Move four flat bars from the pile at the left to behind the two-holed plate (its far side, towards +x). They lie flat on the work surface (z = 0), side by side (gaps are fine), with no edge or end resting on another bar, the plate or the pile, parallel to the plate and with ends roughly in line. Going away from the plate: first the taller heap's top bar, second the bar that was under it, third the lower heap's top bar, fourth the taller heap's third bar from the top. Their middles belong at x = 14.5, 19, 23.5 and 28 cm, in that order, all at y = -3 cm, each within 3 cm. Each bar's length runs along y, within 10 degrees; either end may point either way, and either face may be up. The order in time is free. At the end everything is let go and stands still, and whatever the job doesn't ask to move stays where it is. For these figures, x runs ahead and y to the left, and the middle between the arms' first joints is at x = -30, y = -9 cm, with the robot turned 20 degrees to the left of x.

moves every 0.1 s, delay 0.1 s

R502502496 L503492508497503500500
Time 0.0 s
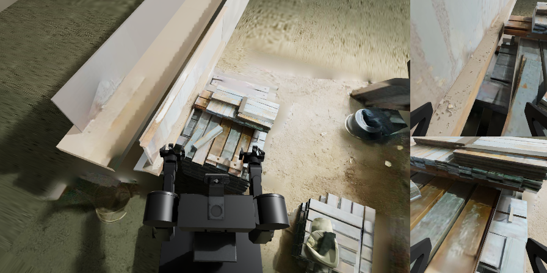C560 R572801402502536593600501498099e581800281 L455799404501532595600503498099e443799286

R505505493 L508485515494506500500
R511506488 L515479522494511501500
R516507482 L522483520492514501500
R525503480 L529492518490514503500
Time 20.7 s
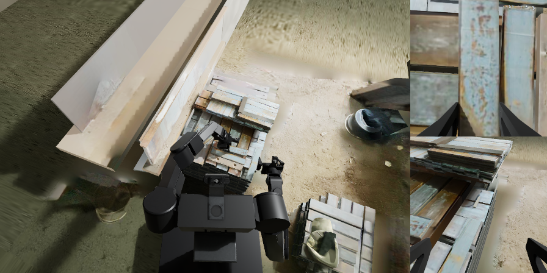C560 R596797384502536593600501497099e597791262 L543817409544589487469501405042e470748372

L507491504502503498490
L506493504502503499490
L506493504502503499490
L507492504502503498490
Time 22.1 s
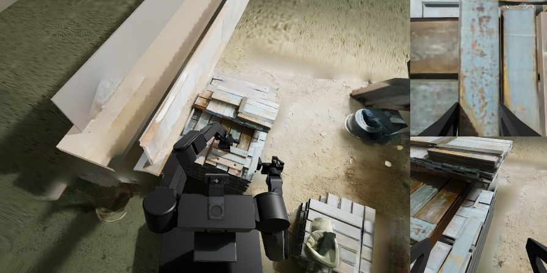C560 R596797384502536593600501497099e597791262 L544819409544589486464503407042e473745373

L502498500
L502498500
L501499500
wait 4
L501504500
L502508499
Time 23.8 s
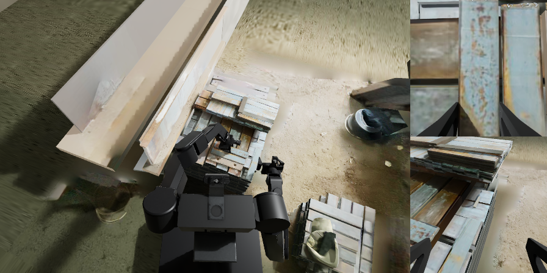C560 R596797384502536593600501497099e597791262 L547821408544589486462504407042e475745373

L495505496
L493506498
L494506499499498500514
L496505498499498499510
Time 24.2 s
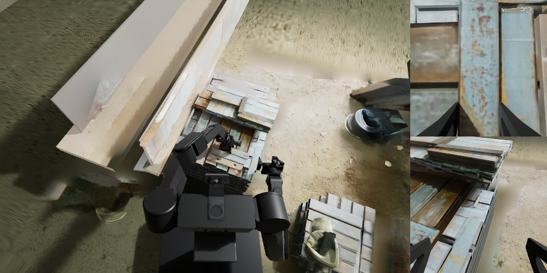C560 R596797384502536593600501497099e597791262 L546820407544589486462504407043e474746373

L496506498499498500507
L490511498498498502500
L490511499498498502500
L493509498
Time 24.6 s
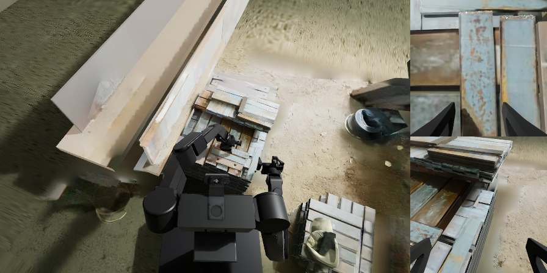C560 R596797384502536593600501497099e597791262 L547819407546588486463505407050e473747373

L496501498
L497493499
L499481500
L502471499
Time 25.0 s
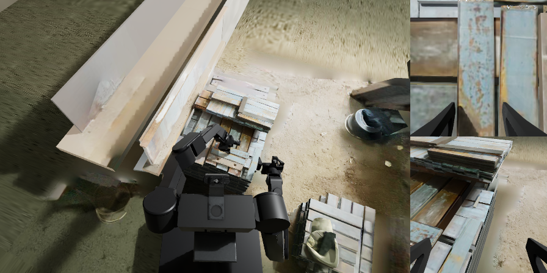C560 R596797384502536593600501497099e597791262 L544818407544589486466502406050e470748372

L501474500501496498500
L496481502501490498500
L486493502500485498500e466519490
L480499502500483499500e465520488
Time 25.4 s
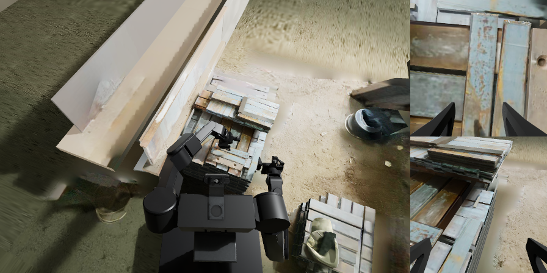C560 R596797384502536593600501497099e597791262 L542810409548587492482501402050e461753370

L471499505502484501500
L472498503500484498500
L483496502501491498500
L482494505501491498500
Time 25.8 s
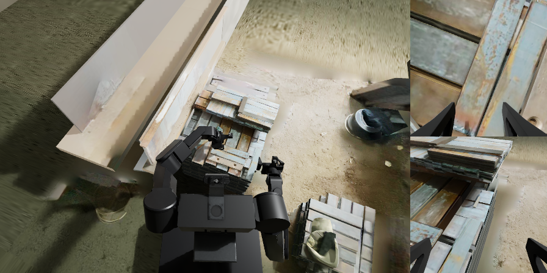C560 R596797384502536593600501497099e597791262 L529812412546589503504502400050e448760364

L475495508501487499500
L478497503500490499500
L472500505500488500500
L473496508501485499500
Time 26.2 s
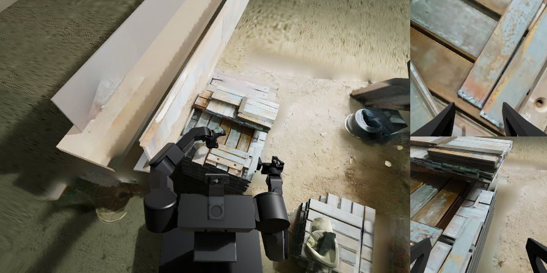C560 R596797384502536593600501497099e597791262 L520812415545589511520502402050e440763360

L478495504501489498500
L474497505500489499500
L473497507500486499500
L477497506500489499500
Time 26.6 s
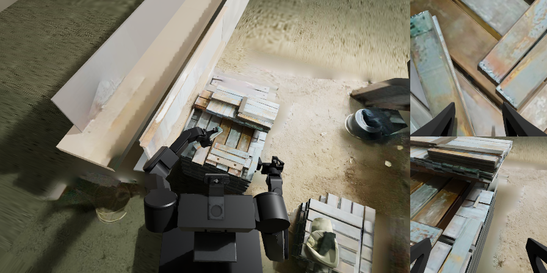C560 R596797384502536593600501497099e597791262 L509811418542589519540501408050e433766355

L475498505500489500500
L472497508501486499500
L476497506501489499500
L473499506500487500500
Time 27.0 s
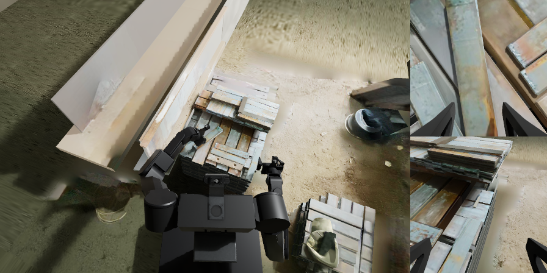C560 R596797384502536593600501497099e597791262 L496811421538588527558501418050e427768350

L475497507500484499500e494510486
L482497504501490499500e496509489
L486500503501488499500
L485500506501485500500
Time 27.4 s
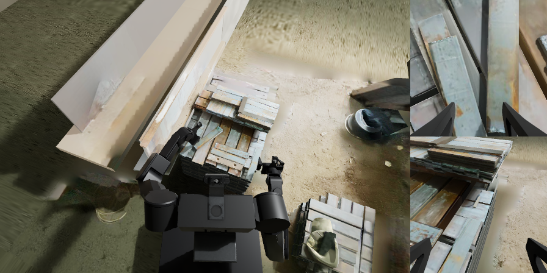C560 R596797384502536593600501497099e597791262 L486811425531588535574500433050e424771345

L492500501500491499500
L496503501500490500500
L497504503501486500500
L502504500500492499500
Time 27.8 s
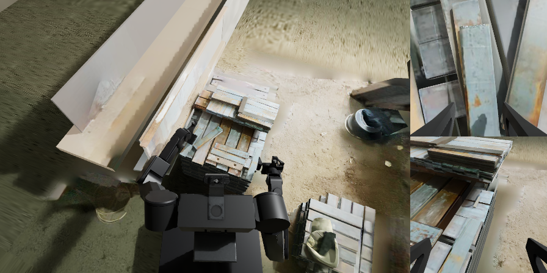C560 R596797384502536593600501497099e597791262 L481813426524589539584501446050e424773343

L511504497500499498500
L508503500
L506505500501499499500
L505506500
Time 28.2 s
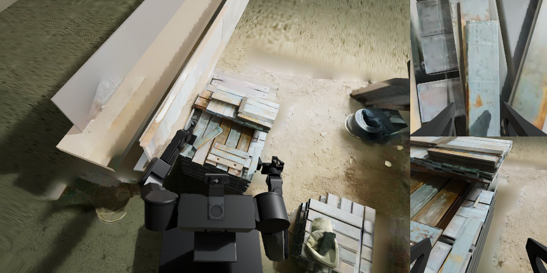C560 R596797384502536593600501497099e597791262 L481815426523588541587501451050e425775341

L507507499
L505506500
L504505499
L505505499
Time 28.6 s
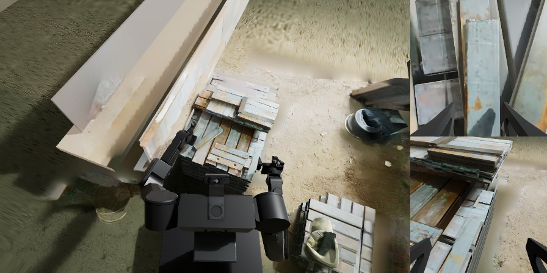C560 R596797384502536593600501497099e597791262 L481816426523588541587500451050e425776341

L505504499
L505503499
L506502499
L506502499
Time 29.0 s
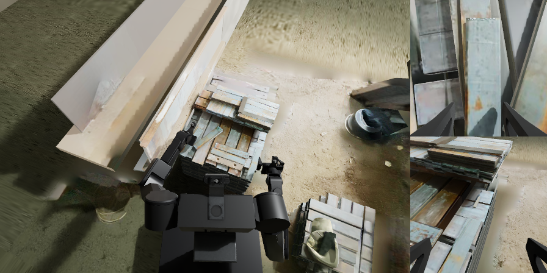C560 R596797384502536593600501497099e597791262 L481817426523588542587500451050e425776341

L504502499
hold
hold
hold
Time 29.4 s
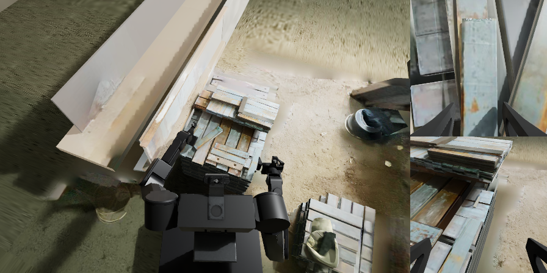C560 R596797384502536593600501497099e597791262 L482817425523588541587500451050e426776341

hold
L501502501
L501505502
L501505502
L500505502
L500504502
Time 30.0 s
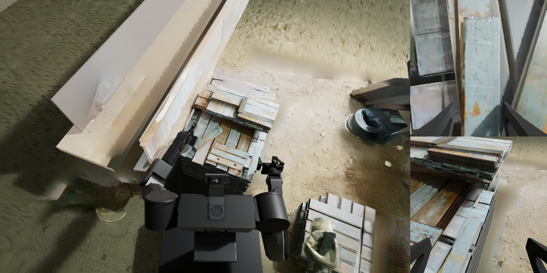C560 R596797384502536593600501497099e597791262 L482819426523588542588500452050e427776341

L499503501
L500501501
hold
hold
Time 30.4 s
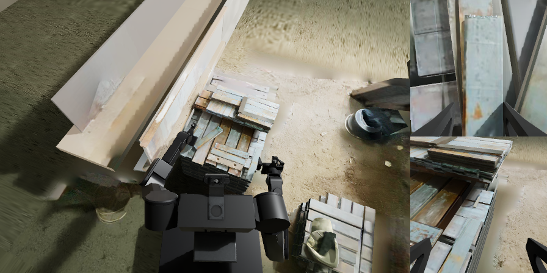C560 R596797384502536593600501497099e597791262 L482820426523588542588500452050e427776341

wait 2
L499499499
L497499496
L497499496500500500477
L498500497500500500477
L498498500500500500487
L498498500500500500487
